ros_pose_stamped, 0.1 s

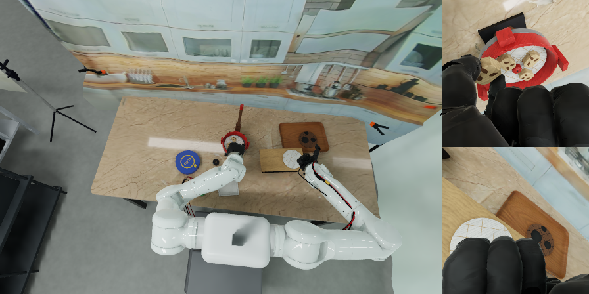R 483 -362 204, 99 12 -2, 2 0 100, 89, tips -67 -87 183, -54 -211 202, -24 -119 108, -11 -113 98, 0 -120 88. L 445 -18 149, 2 -12 -99, 98 19 0, 21, tips -38 137 199, -31 159 193, -32 128 106, -16 126 95, -5 130 83. Camera -38 54 1332, 40 2 -92, 9 -100 1
right_pose: {position: {x: 0.4825, y: -0.3622, z: 0.2040}, orientation: {x: 0.474, y: 0.532, z: 0.527, w: 0.464}}
right_gripper: {position: 0.0890}
right_thumb: {thumb_x: -0.0668, thumb_y: -0.0869, thumb_z: 0.1826}
right_index: {index_x: -0.0536, index_y: -0.2111, index_z: 0.2019}
right_middle: {middle_x: -0.0241, middle_y: -0.1188, middle_z: 0.1082}
right_ring: {ring_x: -0.0111, ring_y: -0.1131, ring_z: 0.0981}
right_little: {little_x: 0.0000, little_y: -0.1201, little_z: 0.0882}
left_pose: {position: {x: 0.4445, y: -0.0183, z: 0.1494}, orientation: {x: 0.635, y: 0.770, z: -0.040, w: 0.045}}
left_gripper: {position: 0.0206}
left_thumb: {thumb_x: -0.0379, thumb_y: 0.1369, thumb_z: 0.1994}
left_index: {index_x: -0.0306, index_y: 0.1591, index_z: 0.1926}
left_middle: {middle_x: -0.0321, middle_y: 0.1280, middle_z: 0.1056}
left_ring: {ring_x: -0.0157, ring_y: 0.1260, ring_z: 0.0950}
left_little: {little_x: -0.0052, little_y: 0.1303, little_z: 0.0832}

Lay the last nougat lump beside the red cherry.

right_pose: {position: {x: 0.4823, y: -0.3619, z: 0.2037}, orientation: {x: 0.474, y: 0.532, z: 0.527, w: 0.464}}
right_gripper: {position: 0.0899}
right_thumb: {thumb_x: -0.0664, thumb_y: -0.0870, thumb_z: 0.1828}
right_index: {index_x: -0.0530, index_y: -0.2105, index_z: 0.2022}
left_pose: {position: {x: 0.4819, y: -0.0224, z: 0.1507}, orientation: {x: 0.615, y: 0.786, z: -0.037, w: 0.049}}
left_gripper: {position: 0.0057}
left_thumb: {thumb_x: -0.0383, thumb_y: 0.1369, thumb_z: 0.1993}
left_index: {index_x: -0.0308, index_y: 0.1595, index_z: 0.1928}
